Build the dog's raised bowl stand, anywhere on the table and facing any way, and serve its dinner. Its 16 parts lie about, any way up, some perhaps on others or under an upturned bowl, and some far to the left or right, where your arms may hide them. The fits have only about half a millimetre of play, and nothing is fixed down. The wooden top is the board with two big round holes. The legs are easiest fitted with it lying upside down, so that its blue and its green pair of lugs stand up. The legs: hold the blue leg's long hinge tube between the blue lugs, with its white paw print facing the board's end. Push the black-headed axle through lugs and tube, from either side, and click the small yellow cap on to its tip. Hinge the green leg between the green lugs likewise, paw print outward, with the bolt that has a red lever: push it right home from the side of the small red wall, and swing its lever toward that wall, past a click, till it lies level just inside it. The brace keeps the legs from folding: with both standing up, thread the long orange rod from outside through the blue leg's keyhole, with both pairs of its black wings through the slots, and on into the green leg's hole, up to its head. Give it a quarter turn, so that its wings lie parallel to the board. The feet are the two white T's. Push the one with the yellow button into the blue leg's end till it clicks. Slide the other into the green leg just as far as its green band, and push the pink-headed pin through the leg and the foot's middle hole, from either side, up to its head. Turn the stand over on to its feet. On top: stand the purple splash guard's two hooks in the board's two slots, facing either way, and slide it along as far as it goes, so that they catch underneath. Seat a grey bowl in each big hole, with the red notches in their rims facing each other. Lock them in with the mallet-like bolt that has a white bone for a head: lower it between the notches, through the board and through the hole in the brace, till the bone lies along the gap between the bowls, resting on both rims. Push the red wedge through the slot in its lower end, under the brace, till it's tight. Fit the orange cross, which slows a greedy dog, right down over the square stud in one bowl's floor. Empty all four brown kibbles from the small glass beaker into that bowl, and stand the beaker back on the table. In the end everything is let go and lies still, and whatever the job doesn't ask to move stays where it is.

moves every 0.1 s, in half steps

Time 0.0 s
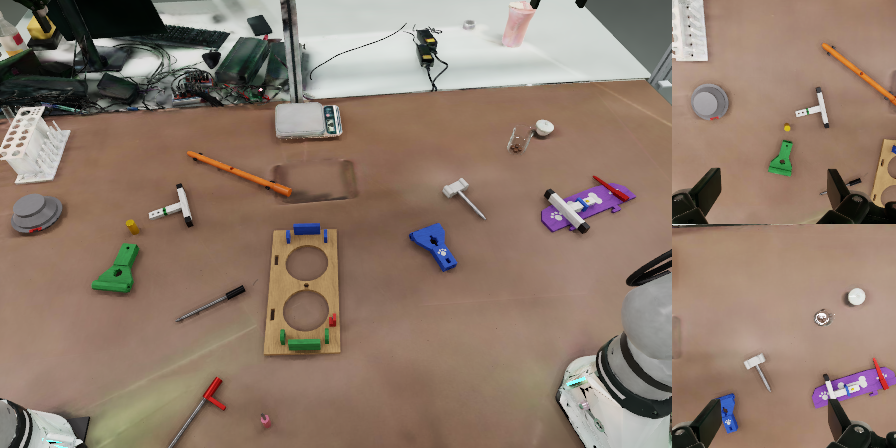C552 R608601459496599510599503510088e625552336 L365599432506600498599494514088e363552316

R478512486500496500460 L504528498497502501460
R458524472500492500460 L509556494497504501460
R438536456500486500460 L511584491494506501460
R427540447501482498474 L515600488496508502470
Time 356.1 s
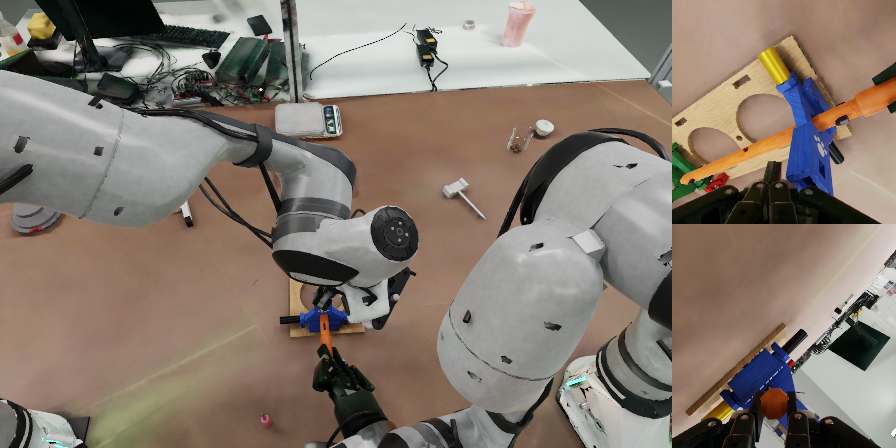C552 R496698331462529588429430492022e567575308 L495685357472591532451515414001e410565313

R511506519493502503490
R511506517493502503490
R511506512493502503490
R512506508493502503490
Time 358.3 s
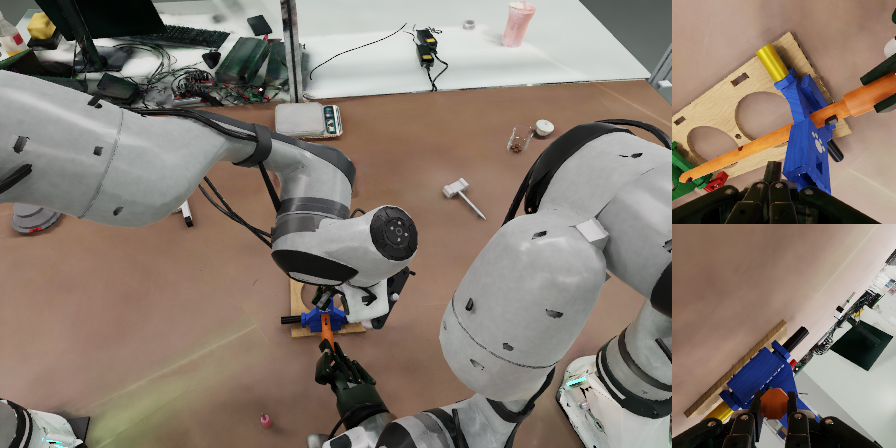C552 R497698333462530588429429494023e568574309 L495686357472591532451515414001e410565313

R495504518506506499490 L492500512
R495504516506506499490 L494500513
R493504510506504499490 L496498514
R491502506506504499490 L497498512
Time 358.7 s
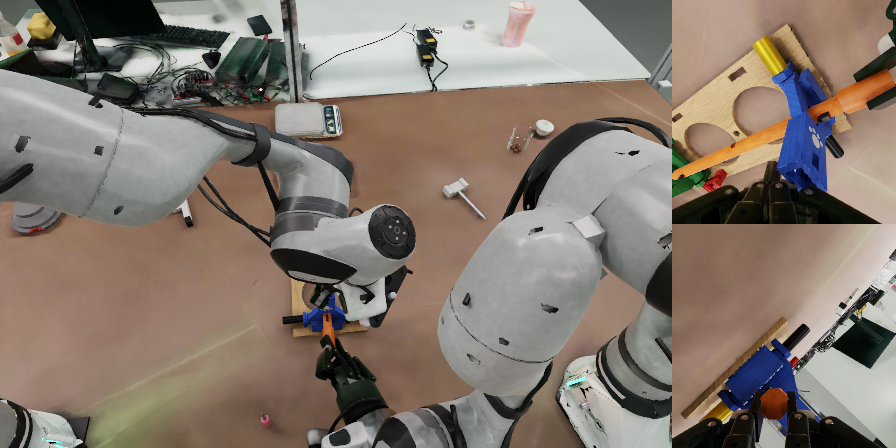C552 R497698335463530588429430494022e568574310 L494686358471590532451515414001e410565313

R491502503 L498498511
R490502501 L499496509
R490502501 L500496507
R488502499 L502496508
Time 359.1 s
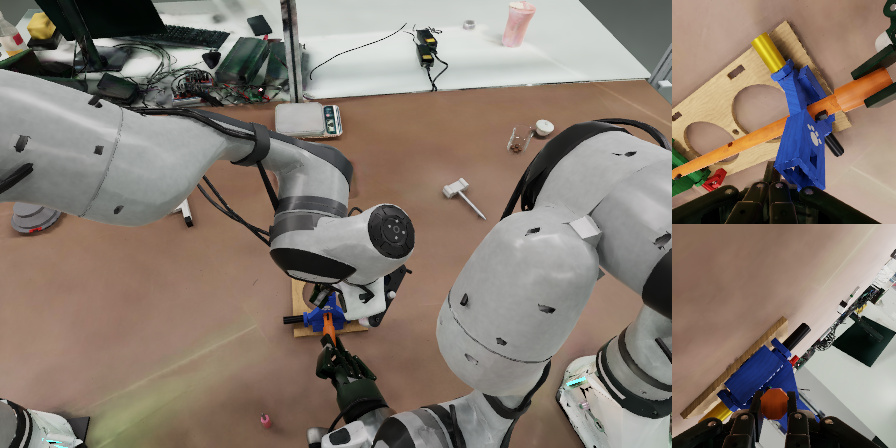C552 R497699336464529589429430494022e568575310 L493686359471590532451515414001e410565313

R489502498 L502496508
R489500495 L503498507
R492500494 L502498504
R493500493 L504500501
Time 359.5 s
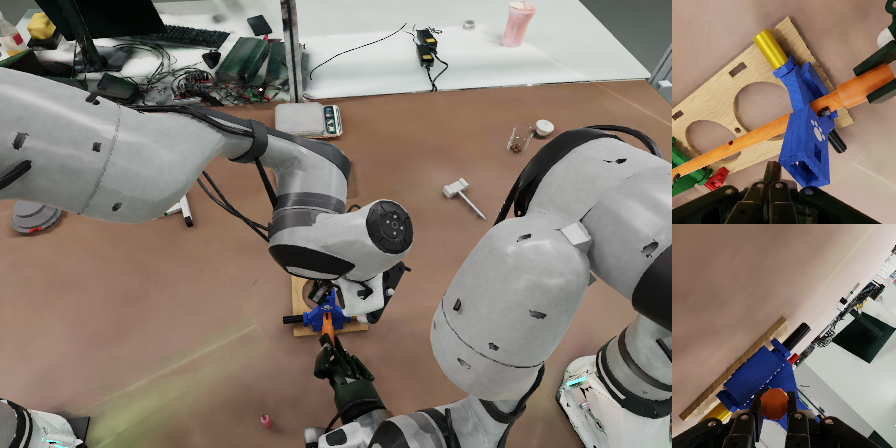C552 R497699336465527590429429494022e566576310 L493685360471590532450514414001e409564313

R494498494 L506502499
R494498494 L505502496
R496498495 L504502498
R496498495
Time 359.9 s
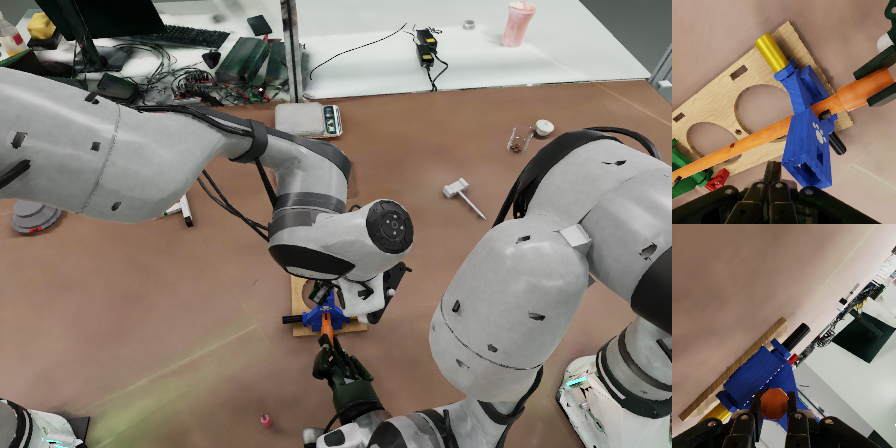C552 R496699336465527590429430494022e566576309 L493685359472590532450514415001e409564314

R498498496
R498498496
R498498496
R498498496
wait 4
R503498499499496502490
R506500502499494502490
R506500502499494502490
R506500502499494502490
R506498502499494502490
R506498502501494503490
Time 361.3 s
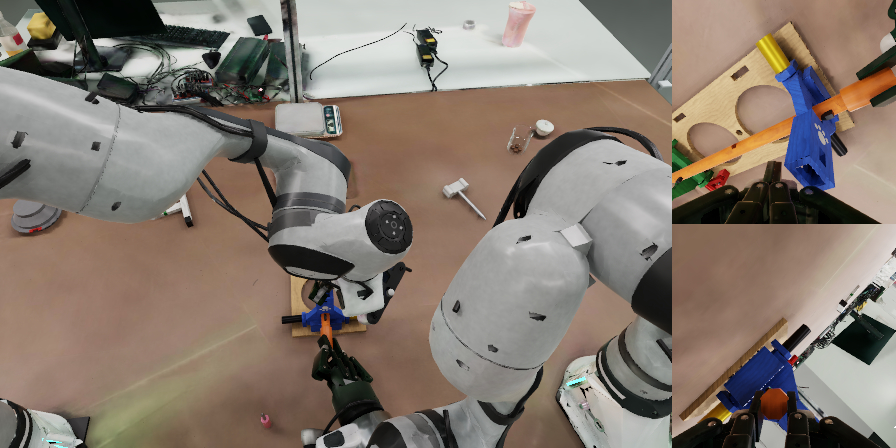C552 R496699335465528589429430494022e566576309 L493685360472591532450514415001e409564314

R506498502501494503490
R505498503
R503498502
R502498504
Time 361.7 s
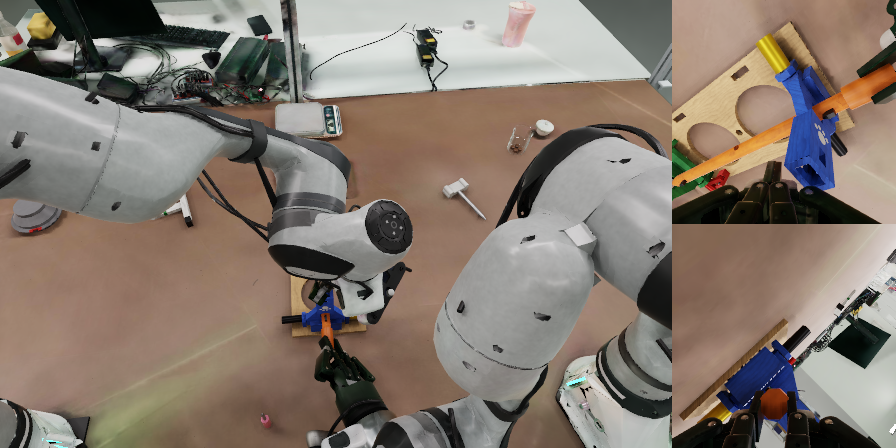C552 R497699335462528588429430492022e567575309 L493685360472591532450514415001e409564314

R501498506
R501498506
R501498506
R501498506
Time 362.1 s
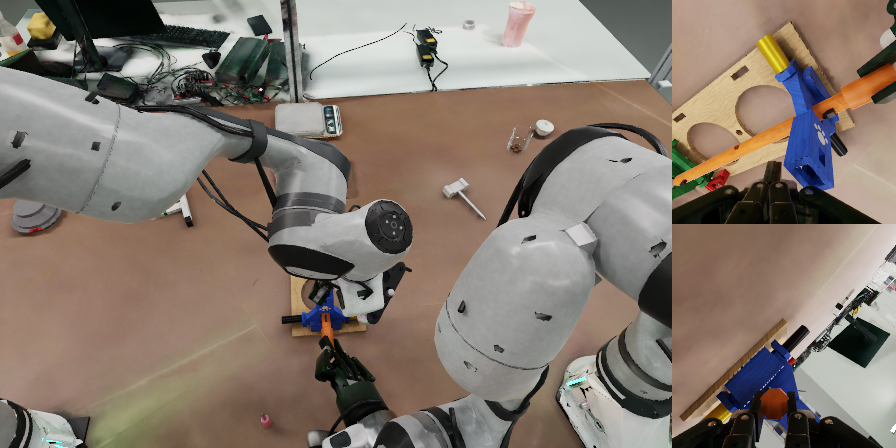C552 R497699335462528588430429492022e567575309 L493685360472591532450514415001e409564314

R501498506
R501498506
R502498504
R502500504
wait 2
R499500504
R498500506499502502490
R499500509
R499502509
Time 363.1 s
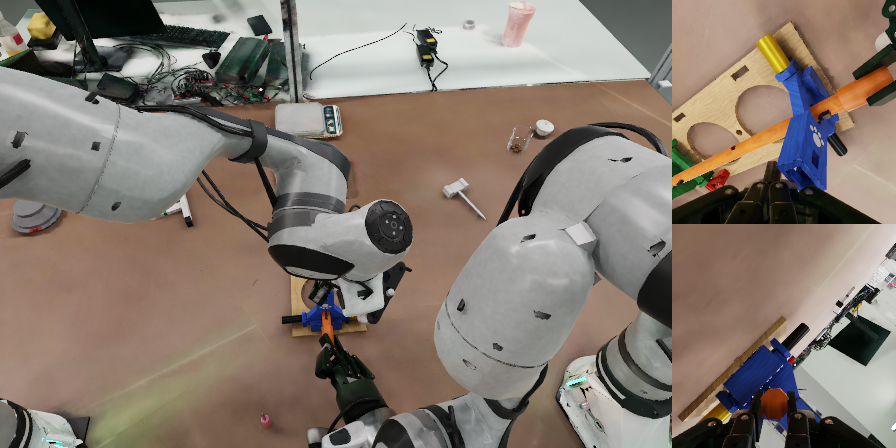C552 R497699336462527589430429492022e567575309 L493685360472591532450515415001e409564314

R499502509
R497502508
R497502508
R497502508
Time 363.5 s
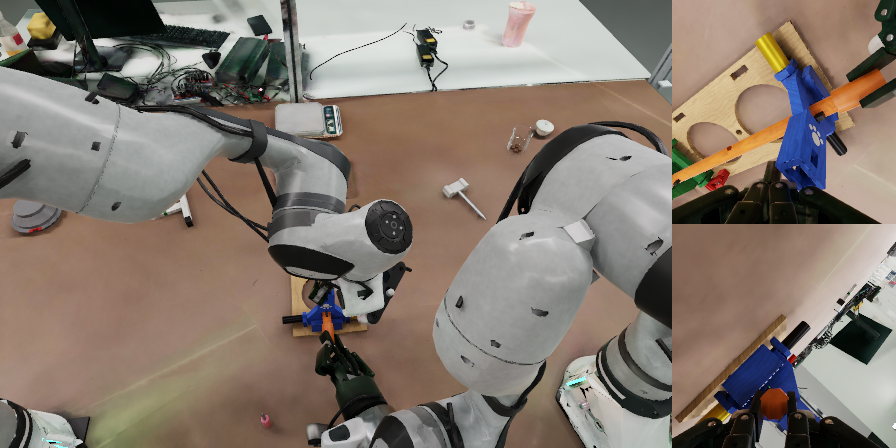C552 R497699337463527589430429493022e567575310 L493685360472591532450515415001e409564314

R497502505
R496502502
hold
hold
hold
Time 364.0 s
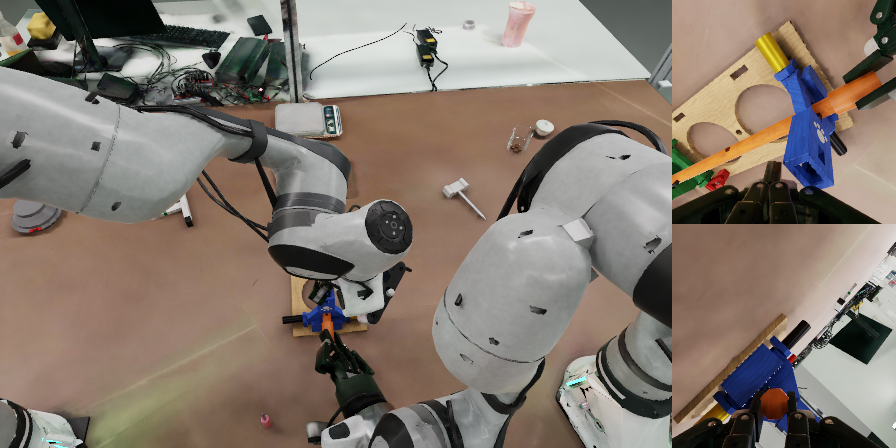C552 R497699338463527589430429493022e567575310 L493685360472591532450515415001e409564314

hold
hold
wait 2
R499500504 L503500502
R499500512 L507500504502498501500
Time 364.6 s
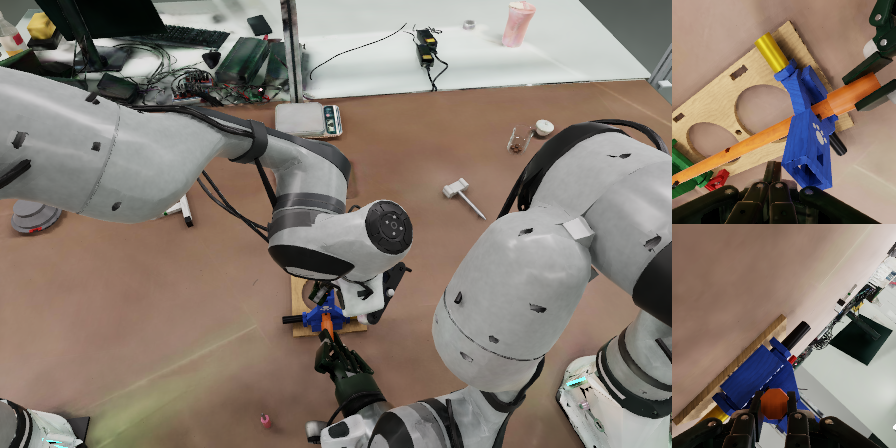C552 R497699338463527589430429493022e567575310 L493686360472591532450514415001e409564314

R500500519 L507500504
R499500523 L507500504
R500500526 L507498504
R500500526501500498490 L507498504
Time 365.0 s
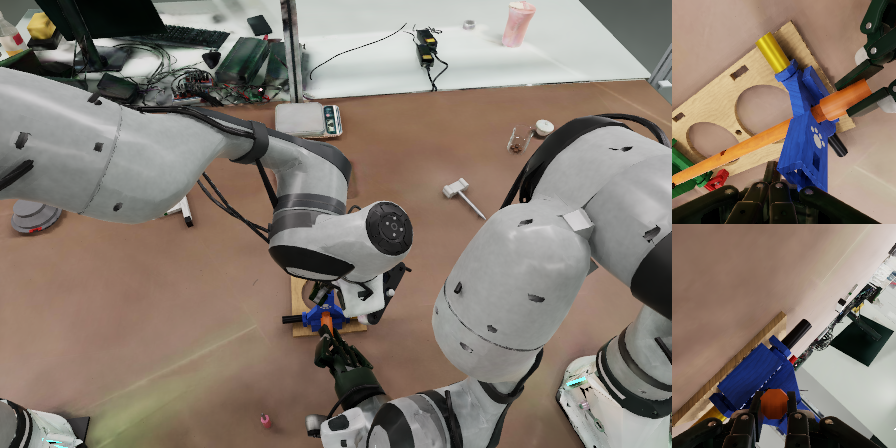C552 R496699341462528588430429493022e568575312 L494686360472590532451515414001e410565314

R501500520 L505496503
R502500518 L503498502
R502500518
R503498521
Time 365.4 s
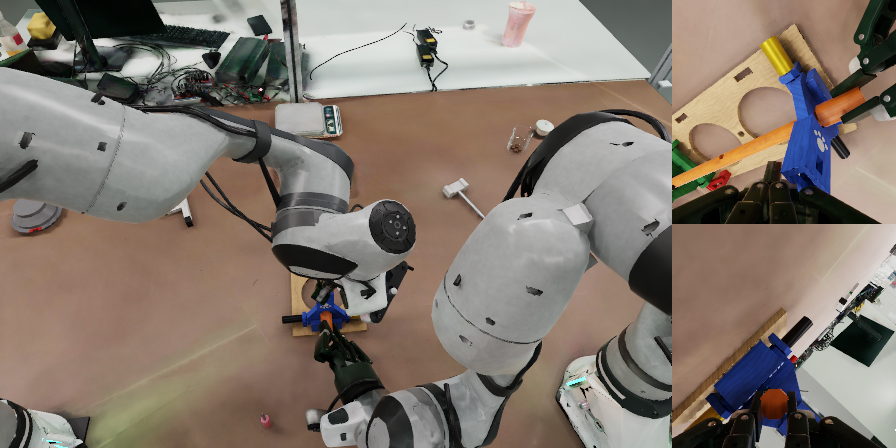C552 R496699343462528588430429493022e568574313 L494686360472590532451515414001e410565314

R503498524503502499490
R504498519
R503498517
R504498515
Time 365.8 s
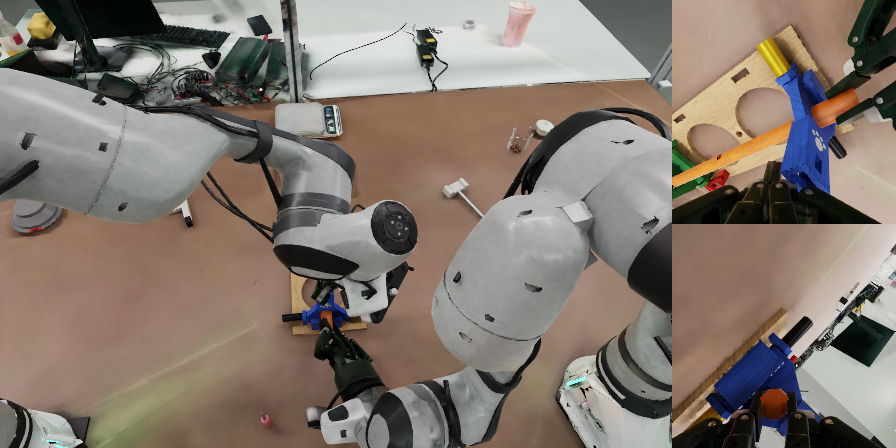C552 R496699344462528588430429493022e568574313 L494686360471590532451515414001e410565314

R503498514
R503498514
R504498512
R503498509
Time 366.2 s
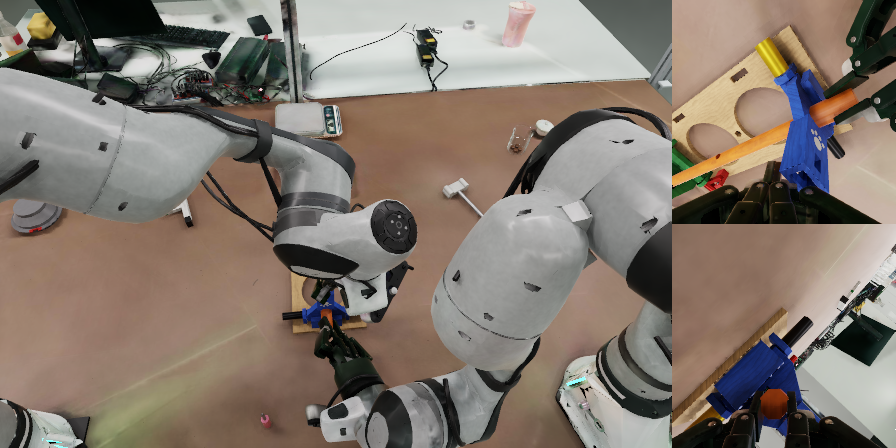C552 R496699345463528588430429493022e568574313 L494686361471590532451515414001e410565314

R503498507
R502498504 L499500494
L499500494
L499500494
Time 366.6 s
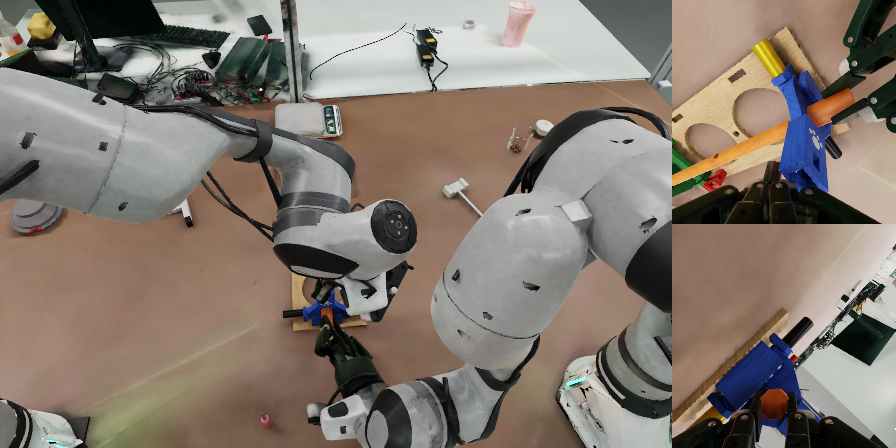C552 R496699346463528589430429493022e568574314 L494686361471590533451515414001e410565314

L499500494
L499500494
L499500494
L498500496
L498500496
L498500496
L498500496
L498500496
L498500496
L498500496
L498500496
R502496508 L498500499
R501496513 L499500502
R502496518 L499500504
R501496524 L499500509
R501496524 L499500512
R502496523 L501500513
R503496521 L503500514
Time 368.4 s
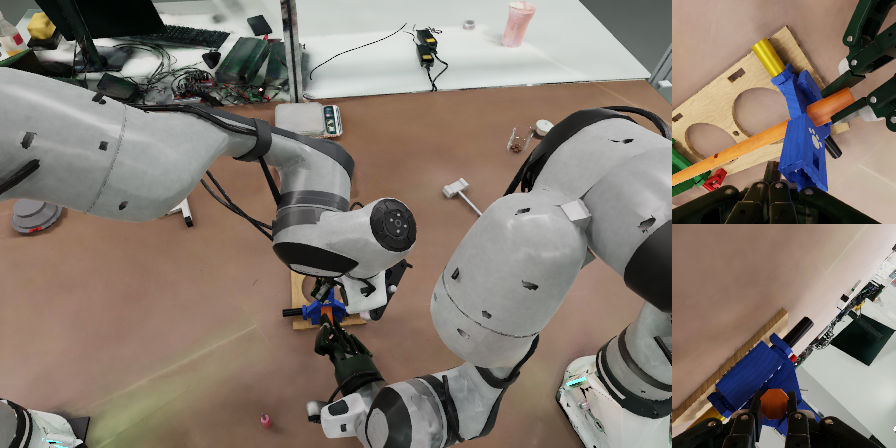C552 R496699346462527588430429492022e568574314 L494685362471590533451515414001e410565314

R503496517 L503500514
R503496517 L504500512
R503496514 L505500511
R503496514 L505500511
R503496514 L505500511
R503496514 L505500511
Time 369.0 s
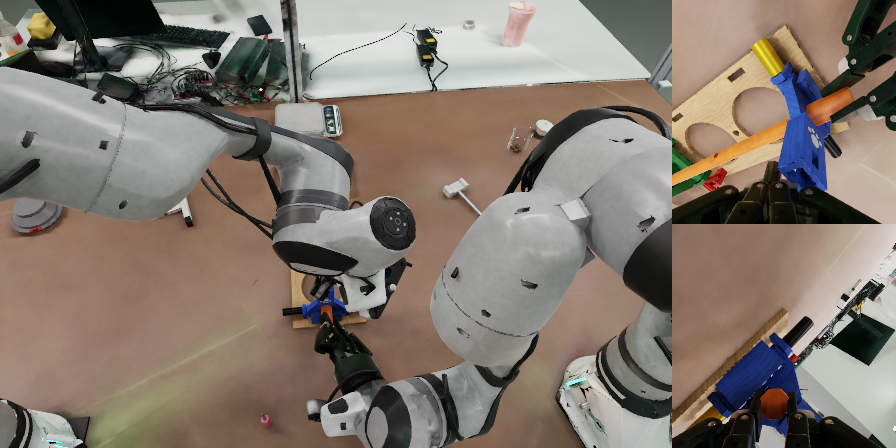C552 R496699347463527589430429492022e568574314 L494685362471590533451515414001e410565314

R504496512 L506500509
R502496511 L506502506
R502496508 L504502505
R501496506 L505504503
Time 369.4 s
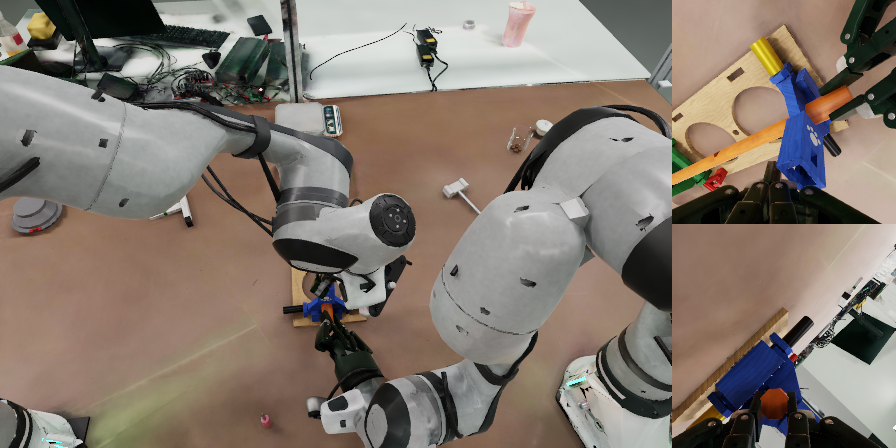C552 R497699348463527589430429493022e568574314 L494685363471590533451515414001e410565315

R502498504 L504504501
R501498503 L504504501
L504504498
L502504497
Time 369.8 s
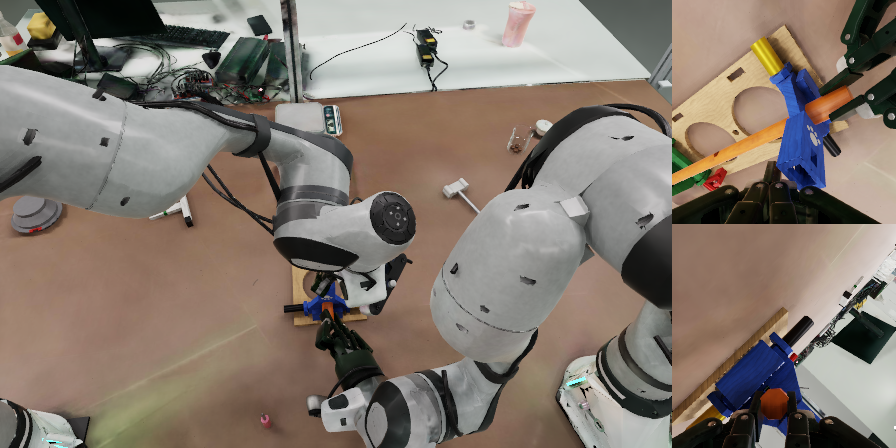C552 R497699349463527589430429493022e568574314 L494685364471590532451515414001e410566315

L502504497
L502504497
L502504497
L502504497
L502504497
R499498504500500493490 L502502497
R498498511501500484490 L501502496
R498498513503500481490 L501502496
R498498513503500466490 L501502496
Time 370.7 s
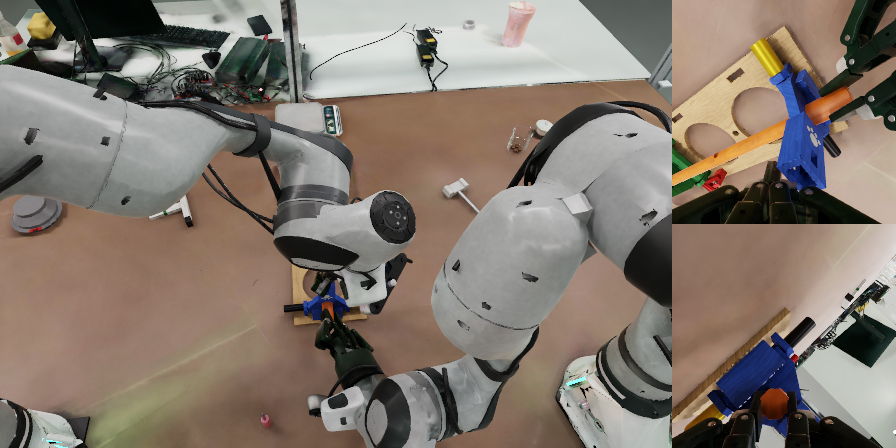C552 R497699349463528589428431492022e569573315 L494685364471590532451515414001e410566315

R499498512505502456490 L501502496
R501498510506504447490 L502502494
R500498507506506440490 L503502492
R500498507508506438490 L504502491
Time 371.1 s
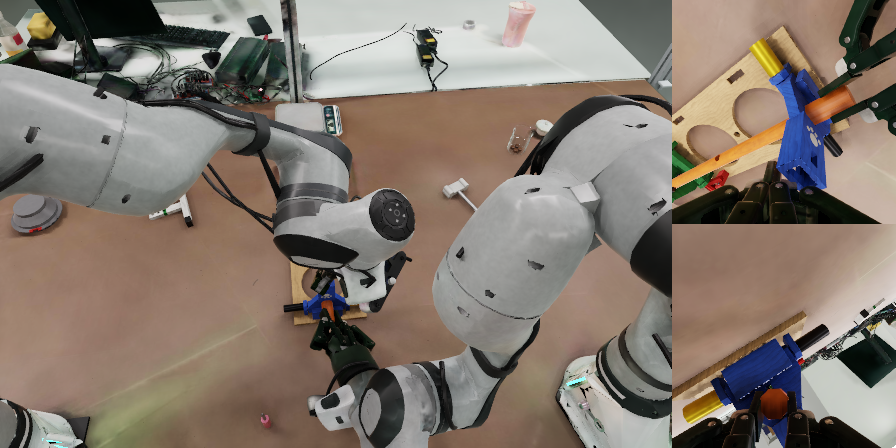C552 R497699350468534589414450489022e570572316 L494685365471590532451515414001e410566315

R498498506508508438490 L502502489
R498496506506508440490 L502502489
R498496506508508438490 L502502489
R497498505508508438490 L502502489
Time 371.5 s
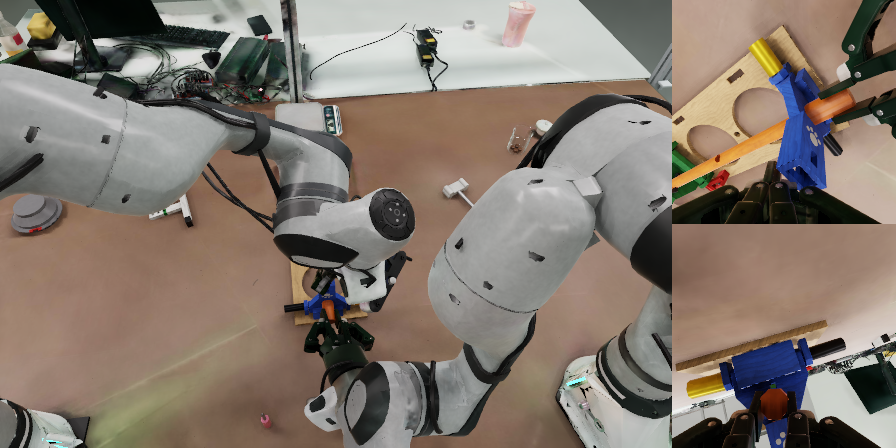C552 R497699350478539590404475487022e570572316 L494685365471590532451515414001e410566315

R496498507508508438490 L502504489
R494498506509508439490 L502504487
R492498504509508439490 L502504487
R492498504512508438490 L502504487
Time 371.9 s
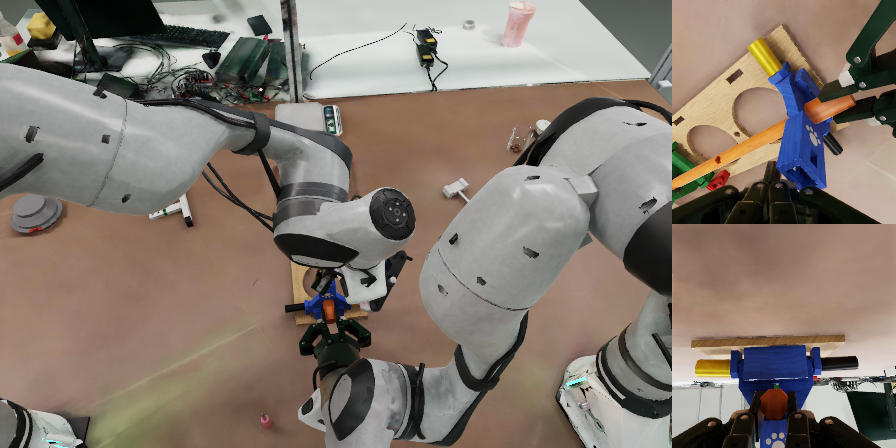C552 R497699350488542590401502486022e569573317 L494685365471590532451515414001e410566315

R492498504510508437490 L501504488
R492498504511508436490 L501504488
R492498504511508436490 L502504487
R491498503511508436490 L502504487
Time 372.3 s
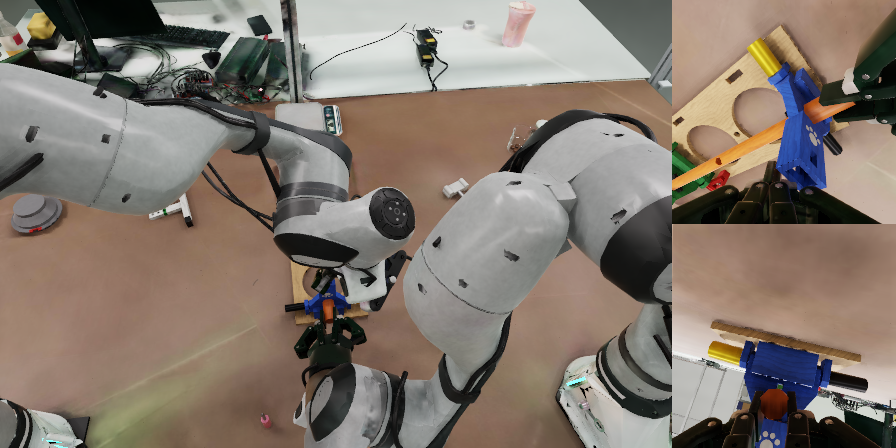C552 R497699350499540592405528487022e566577317 L494685365471590532451515414001e410566316

R492498502511508436490 L502504487
R492498502511508436490 L503504485
R493498500511508436490 L501504484
R493498500511506443490 L502504482
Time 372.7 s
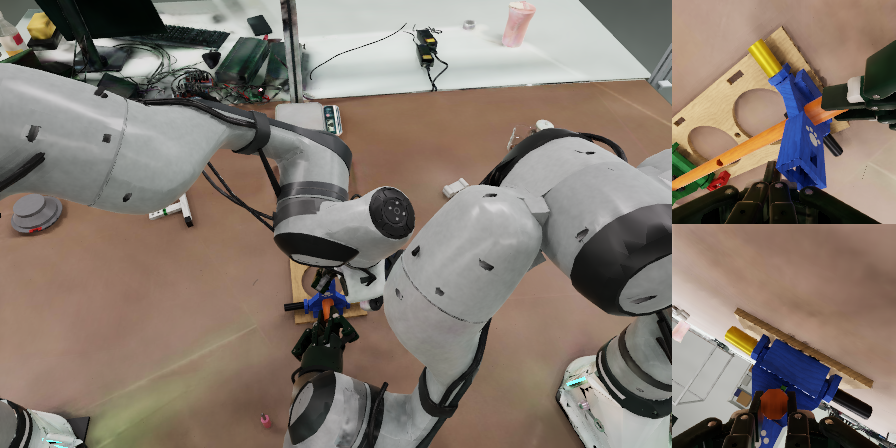C552 R497699351509536593416553488022e562582317 L494685365471590532451515414001e410566316

R494498498510506449490 L502504482
R494498498509506458490 L502504482
R494498498507506464490 L502504482
R494498498506506473490 L502504482
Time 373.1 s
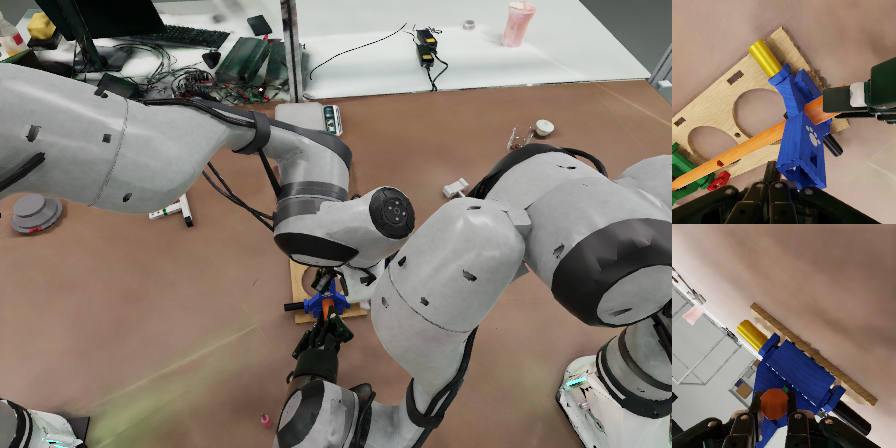C552 R497699351514532594425566489022e559586316 L494685365471590532451515414001e410566316

R494498498506506480490 L502504482
R494498498505506484490 L502504482
R494498498504506486490 L502504482
R494498498504506486490 L502504482
R494498498504506486490 L502504482
R494498498506506487490 L502504482
R494498498506506487490 L502504482
R496498499502504494490 L502504482
R500500500500500500490 L502504482
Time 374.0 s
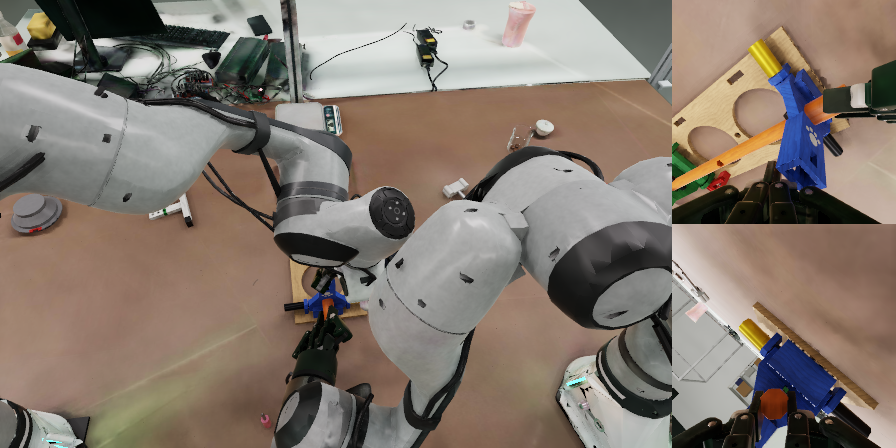C552 R497699351515531594427567489022e559587316 L494685365471590532451515414001e410566316

R500500500500500500518 L502504482
R500500500500500500518 L502504482
R500500500501500498518 L502504482
R501502496499500497511 L501502484
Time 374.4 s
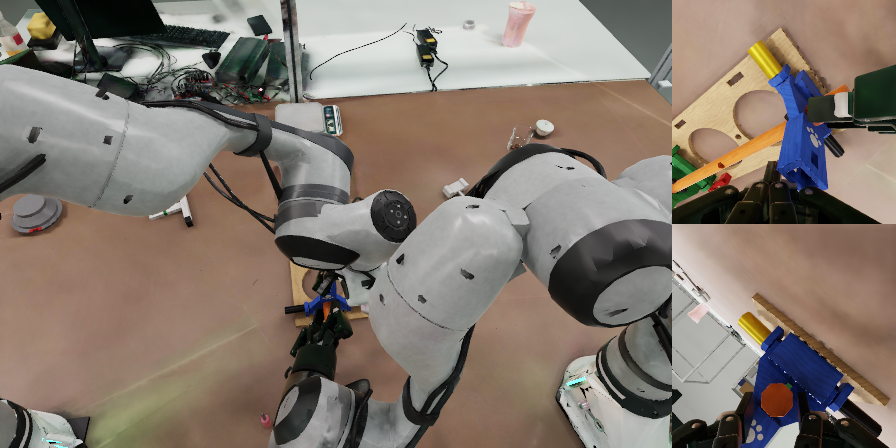C552 R497698353516531594426566491040e559586316 L495686364471590532450515414001e410566316

R501508484 L497500493
R501510484 L496500495
R501510484 L496500495
R501510484 L495500497
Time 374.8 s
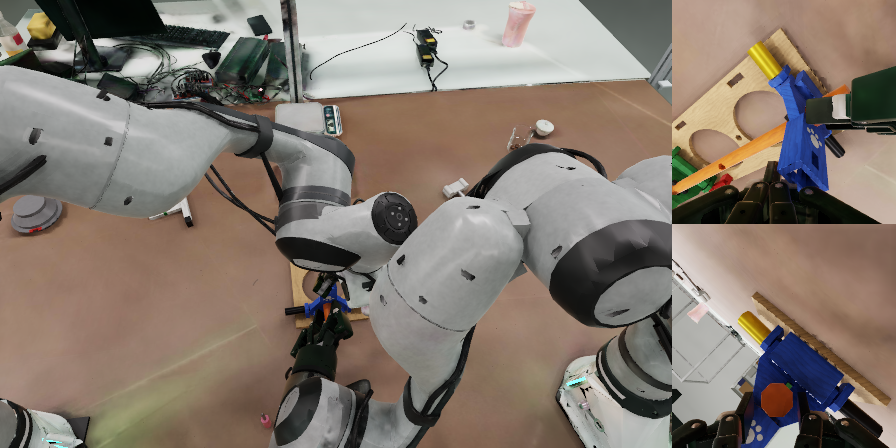C552 R497698352516531594426567490040e559586316 L495686363471590532450514415001e411566316

R499508487 L494498498
R500506493 L494498501
R502506497 L493498503
R502506501 L493498503
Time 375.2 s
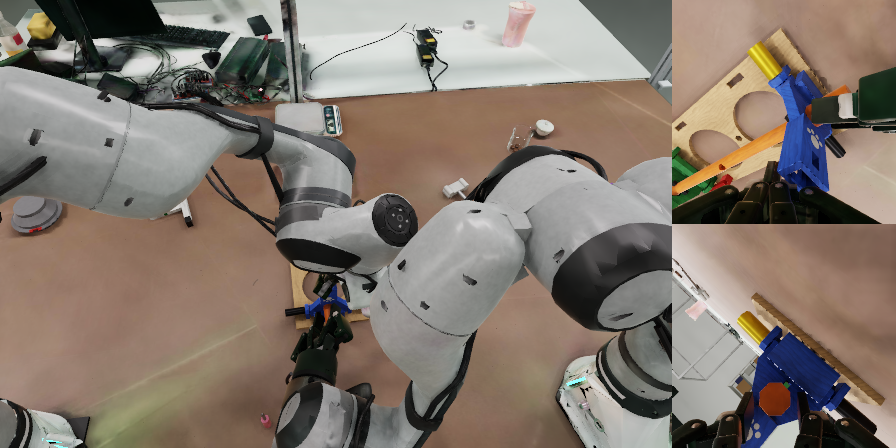C552 R497698350515531594427567489040e559586315 L495686363471590532450515415001e411566315

R502506501 L493498503
R489490481 L493474514
R479474460 L493452524
R492456454499510512500 L463430531
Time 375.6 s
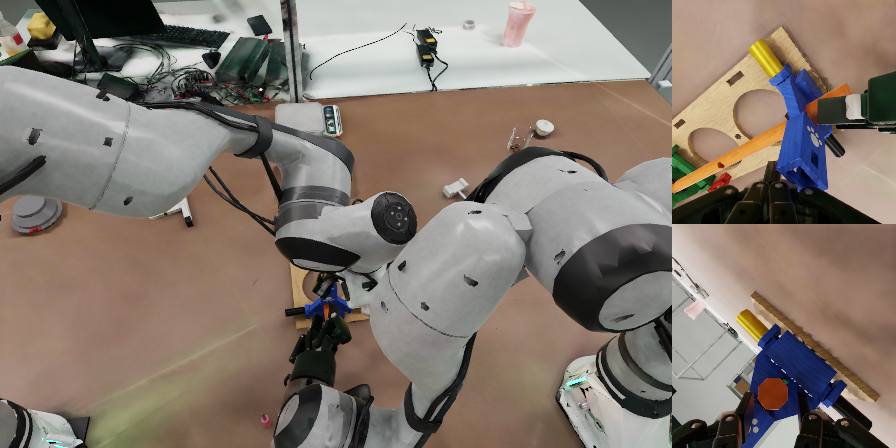C552 R495698349514532594427567488040e559586315 L495685363471590532451515414001e410565315

R512438453500518522500 L431412536
R540442476502524530494 L405420528
R559448501503528535494 L384434519
R571458520503526535494 L383452507501506503500
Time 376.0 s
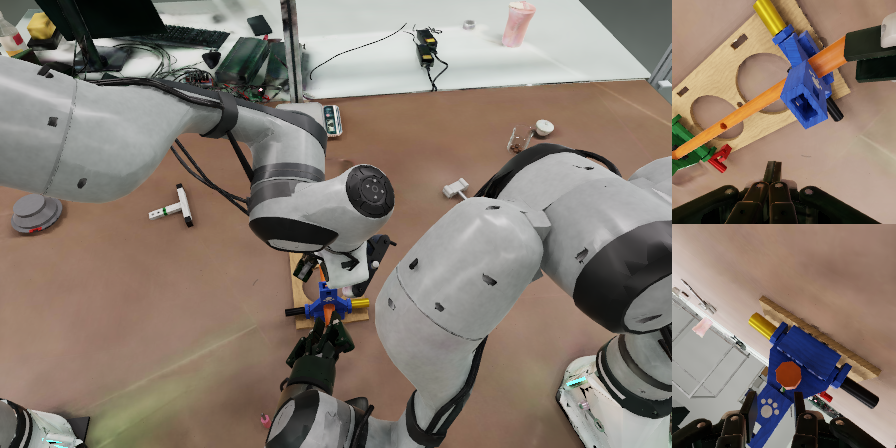C552 R498692344519534592419558495034e561583314 L484677367470590531453515413001e402559312

R580466531503526535500 L388468498500508500500
R583474534503526535500 L391476495498508499500
R578478530501524534500 L396478494499508497500
R573480527501524534500 L395478495501508498500
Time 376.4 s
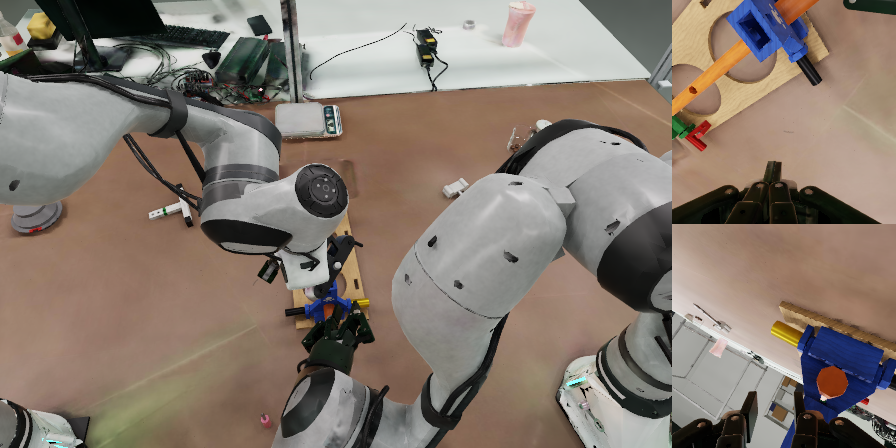C552 R507690349525536590412546506034e565577316 L469676365470590531453514413001e392553306

R572480526502526537500 L394478497501508498500
R567480525502524537500 L398478498501508498500
R566480524502526537500 L397478496501508498500
R567480525503526535500 L396476498501508498500
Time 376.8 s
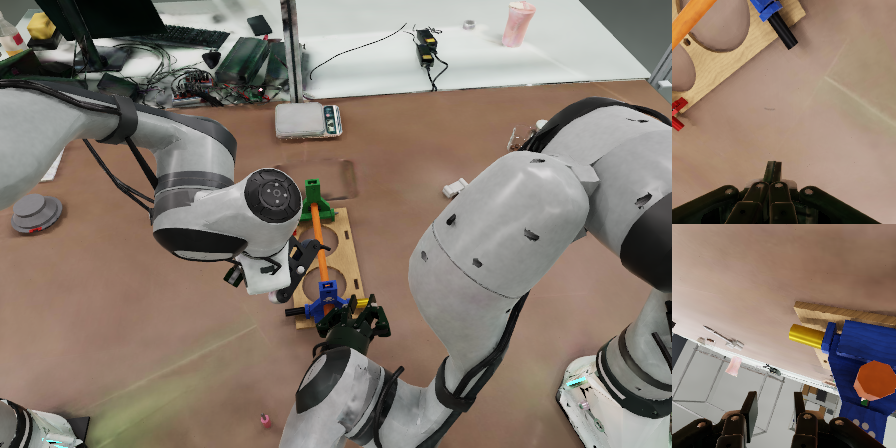C552 R515689353530539587407533517034e570573318 L455676363470590531453514413001e383549299

R564482523503526535500 L401476497501508498500
R563482525506526535500 L398476498501506498500
R563484525505526537500 L398476498501506498500
R558484524506526535500 L403478498501508498500
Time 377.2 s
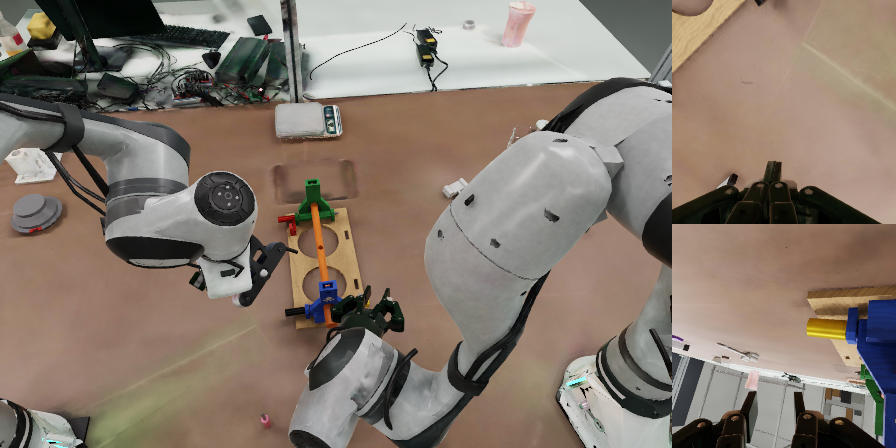C552 R523689357534542584406519528034e574569319 L441676361470590530453514413001e374547291

R564482526506530538500 L406478498502508497500
R571482530508534542500 L409478500504508498500
R574482532509538544500 L436476503504508498500
R576482534510538547500 L461476505503508499500
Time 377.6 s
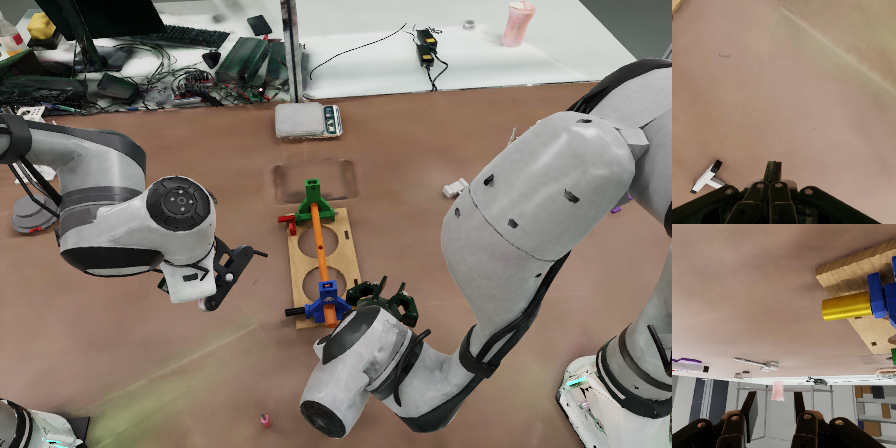C552 R531688361539545580410501543034e579565321 L429675360470590531453514413001e367547284

R576480534511540548500 L485476509503508499500
R574480532512540547500 L495480511501508498500
R574480530512540547500 L498482513501508498500
R572482529513540545500 L498482513500508500500
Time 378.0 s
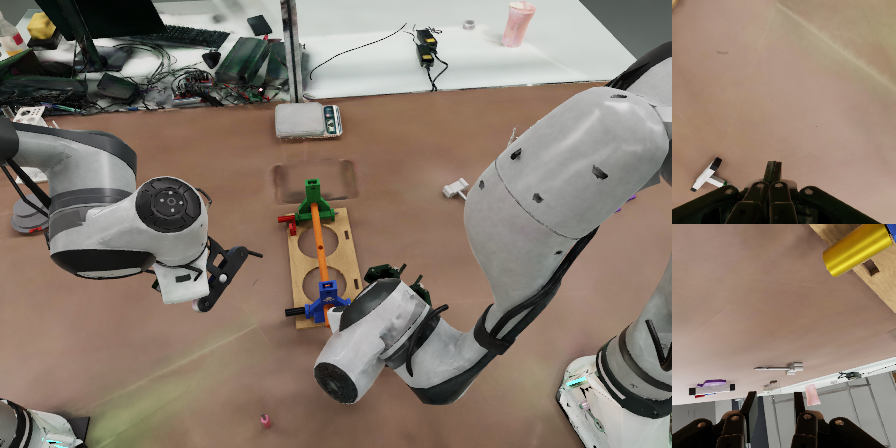C552 R539688366543549576419484557034e584562322 L428675359471590531452515413001e365547282

R571482527513542545500 L497484512500506500500
R571482527516542544500 L498486511
R569484526516542544500 L498490506
R569484526516542544500 L502496501
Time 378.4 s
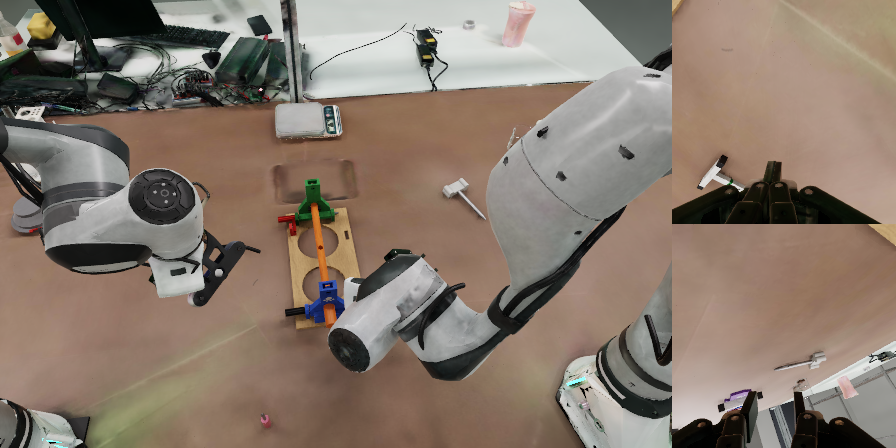C552 R549687371548553570439463570034e591558322 L428672361472590532450515415001e364547280

R567484525516544544500
R566484524517544543500 L501504498
R549484516512532532500 L501504498
R544484513512530529500 L501504498
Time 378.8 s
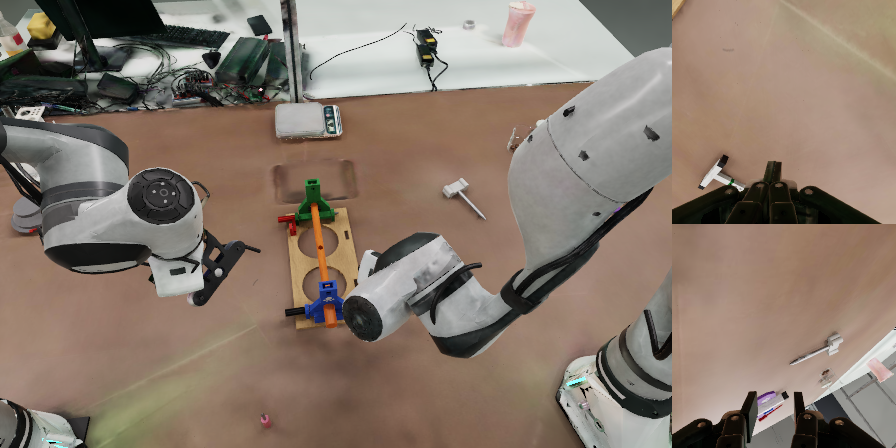C552 R557687375551557565459450576034e596555322 L428672361472590532450515415001e364547280

R541486510511528527500 L501504498
R541488510513528528500
R533488508510522521500
R530488505508520520500
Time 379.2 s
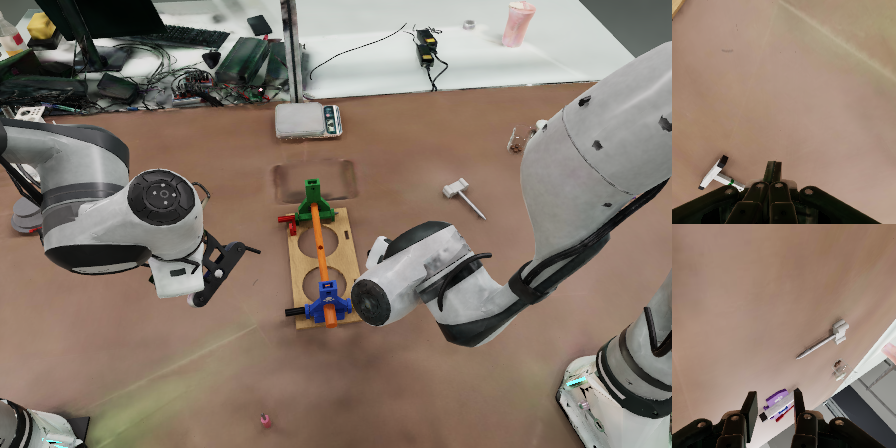C552 R561686377553558562472444577034e599554322 L428672361472590532450515415001e364547280

R527488503507520519500
R526488505508520520500
R527488506508520520500
R527488506509520518500
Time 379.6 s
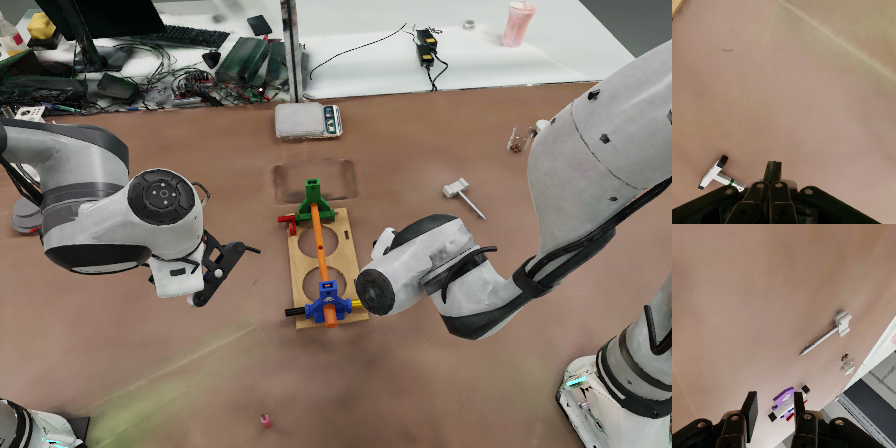C552 R563686379554560560481440578034e601553322 L428672361472590532450515415001e364547280

R526488505508518517500
R521488502507514514500
R516488498504512512500
R512488496503508509500
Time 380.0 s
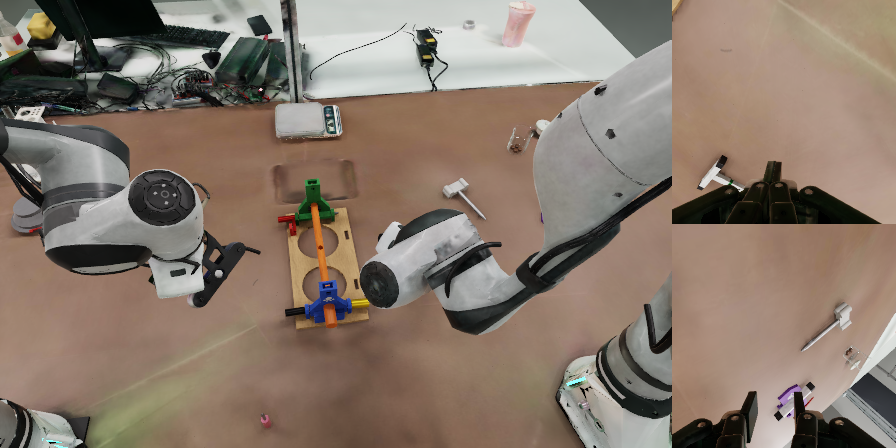C552 R565686380554561558486438577034e602553322 L428673361472590532450514415001e364547280

R509490497503508509500
R508490496504506508500
R508490496504506508500
R508490496503506507500
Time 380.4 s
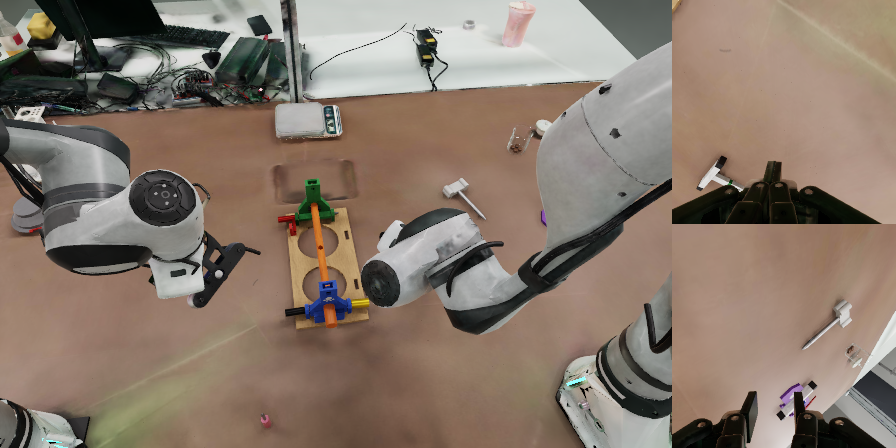C552 R565686379554561558488437577034e603553322 L428673361472590532450514415001e364547280

R507492497
R503494499
hold
hold
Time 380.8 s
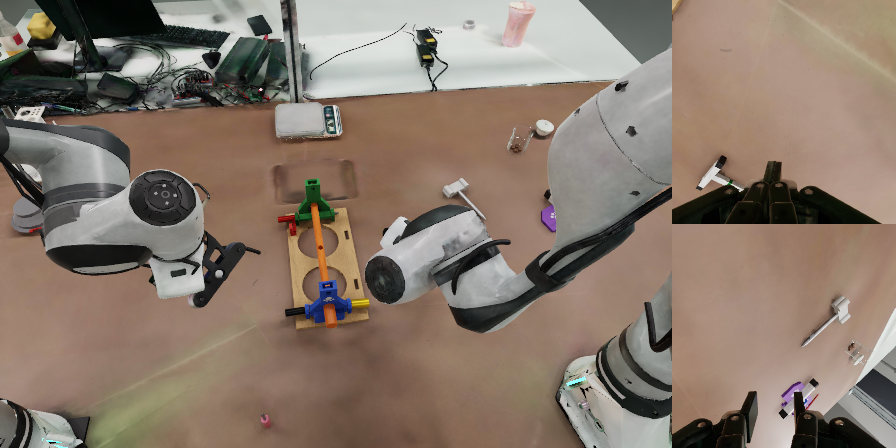C552 R566684379553562558491436576034e605552320 L428673361472590532450514414001e364547280

R498504499
R498504499
R513504509504512508500
R529504517511524517500
R543502526513534523500
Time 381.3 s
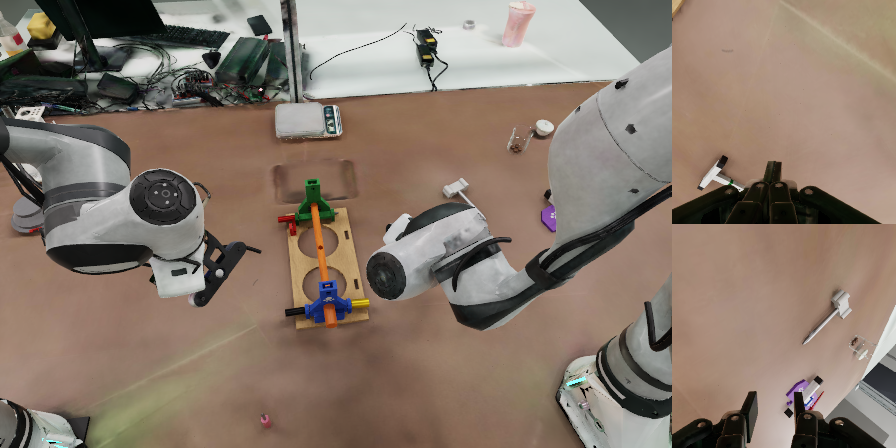C552 R568685380555562556499434575034e606552321 L428673361472590532450515415001e364547280

R552498530516538527500
R552494530516540530500
R553490528518540531500
R553490525519540529500
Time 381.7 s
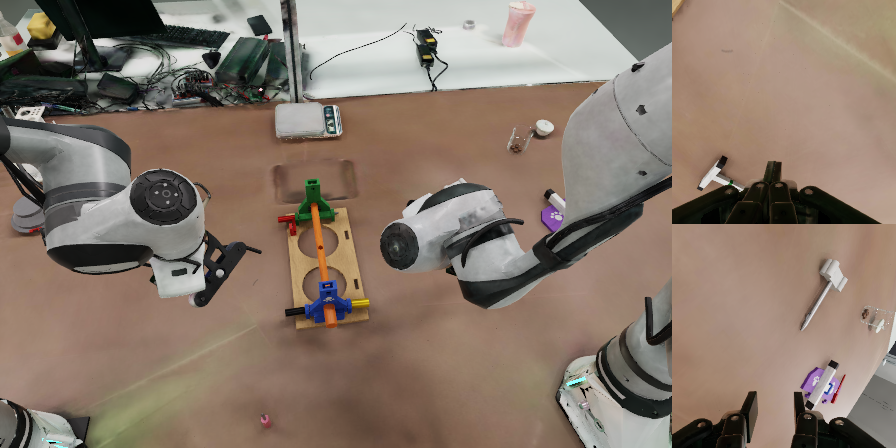C552 R576685385556566549525429566034e610551321 L428673361472590532450515414001e364547280

R551490524519540529500
R551492524520540528500
R551492524520542528500
R553492525520542528500
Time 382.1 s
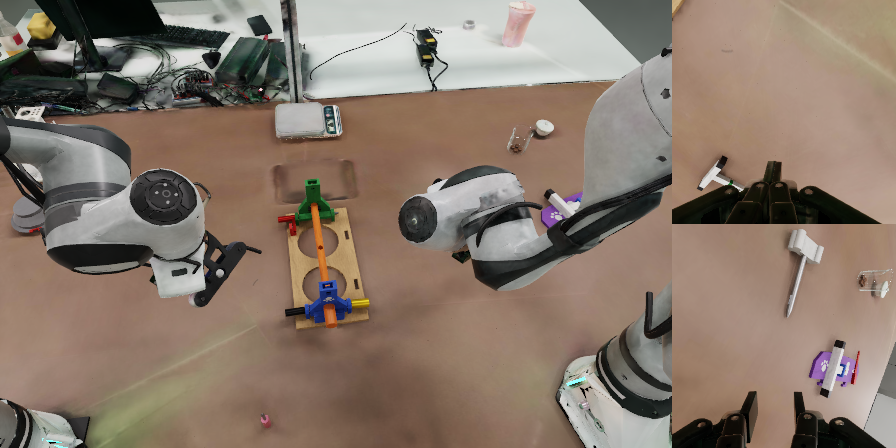C552 R584685389557570544548429551034e615550320 L428673361472590532450515414001e364547280

R552492527520542528500
R552492527521542526500
R552492527521542526500
R552492527522542524500
